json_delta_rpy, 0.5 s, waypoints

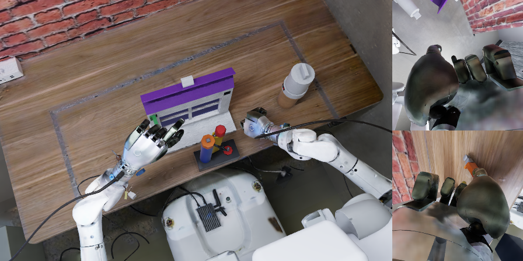R 420 -222 62, 27 -27 -93, -71 -70 0, 31, tips 41 -140 240, 43 -181 240, 32 -140 150, 53 -143 142, 67 -149 120. L 393 84 435, 27 -93 -25, 25 -18 95, 36, tips -9 143 239, -8 191 237, 4 149 142, 22 153 132, 41 163 118. Camera 101 162 1357, 28 -12 -95, -39 -92 0

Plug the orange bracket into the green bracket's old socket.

{"right": {"position": {"x": -0.3, "y": -0.6, "z": -0.4}, "grip": 0.35, "index": {"index_x": 0.0, "index_y": 0.3, "index_z": -0.1}, "middle": {"middle_x": -0.1, "middle_y": -0.1, "middle_z": -0.1}}, "left": {"position": {"x": -16.2, "y": -22.1, "z": 12.5}, "rotation": {"roll": -1.7, "pitch": -4.5, "yaw": -3.7}, "grip": 0.36, "middle": {"middle_x": 0.0, "middle_y": 0.1, "middle_z": -0.1}, "ring": {"ring_x": 0.0, "ring_y": -0.1, "ring_z": 0.1}}}
